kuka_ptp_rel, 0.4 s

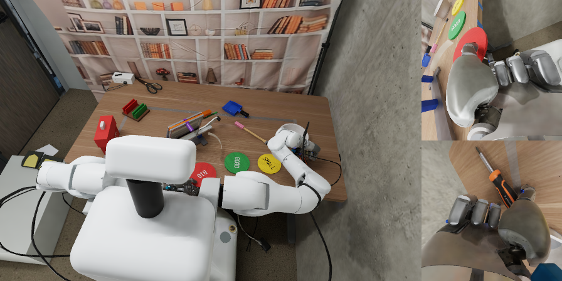R joints -33 -62 -47 -96 -52 -73 62, 454 -556 26, -39 -15 -91, -35 94 0, 71, tips -73 -125 232, -71 -212 232, -31 -148 132, -10 -150 128, 9 -157 121. L joints 33 66 89 -135 -102 -6 45, 273 -12 1, 22 -97 -8, -10 6 -99, 31, tips -59 150 218, -59 192 219, -28 156 122, -8 158 118, 12 163 109. Camera -287 -155 1106, 61 7 -79, 11 -99 0

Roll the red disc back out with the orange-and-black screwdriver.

R: PTP_REL {A1 -0.44, A2 0.11, A3 0.36, A4 0.01, A5 -0.03, A6 -0.13, A7 -0.05}
R: GRIP(26.6)
R: SET_thumb({thumb_x 8.1, thumb_y -18.8, thumb_z -1.0})
R: SET_index({index_x 9.1, index_y 22.6, index_z -0.3})
L: PTP_REL {A1 -0.05, A2 -0.20, A3 0.00, A4 0.17, A5 0.16, A6 -0.14, A7 -0.11}
L: GRIP(0.0)
L: SET_thumb({thumb_x 7.3, thumb_y 13.2, thumb_z -5.4})
L: SET_index({index_x 5.2, index_y -13.9, index_z -4.3})
